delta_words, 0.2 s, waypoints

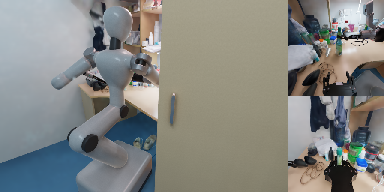R -231 396 1590, -40 8 91, 92 0 40, 18. L -431 456 1481, 68 58 45, 55 1 -84, 69. Camera 769, 0 39 92, 100 0 0

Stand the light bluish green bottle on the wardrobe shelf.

R right 2 up 21 away 2 ccw 1 tipright 1 close 18
